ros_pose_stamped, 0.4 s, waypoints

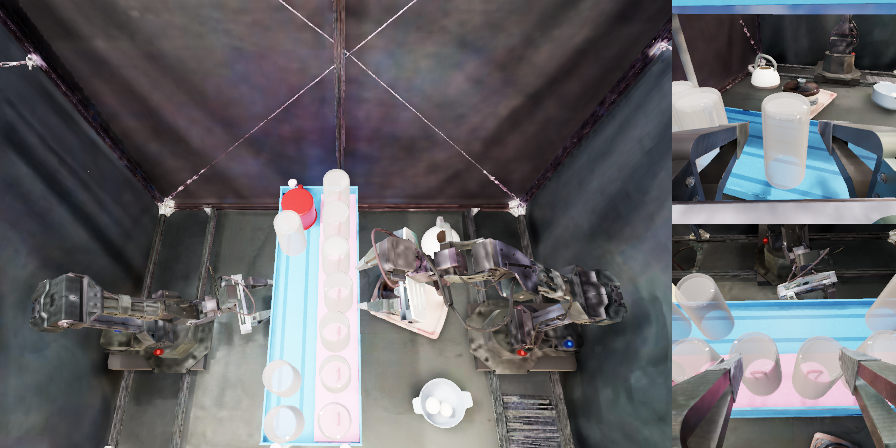R -2 -43 532, -2 82 -58, 100 3 1, 63. L 80 167 165, 25 -96 -13, -97 -26 1, 62. Camera -208 -7 1213, 43 2 -90, 1 -100 -1
right_pose: {position: {x: -0.0017, y: -0.0426, z: 0.5317}, orientation: {x: -0.617, y: -0.639, z: -0.324, w: 0.326}}
right_gripper: {position: 0.0626}
left_pose: {position: {x: 0.0795, y: 0.1669, z: 0.1645}, orientation: {x: 0.597, y: -0.457, z: 0.521, w: 0.404}}
left_gripper: {position: 0.0622}

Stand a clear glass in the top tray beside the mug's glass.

right_pose: {position: {x: -0.0017, y: -0.0426, z: 0.5318}, orientation: {x: -0.617, y: -0.639, z: -0.324, w: 0.325}}
right_gripper: {position: 0.0628}
left_pose: {position: {x: 0.0933, y: 0.1034, z: 0.1546}, orientation: {x: 0.594, y: -0.456, z: 0.523, w: 0.407}}
left_gripper: {position: 0.0628}
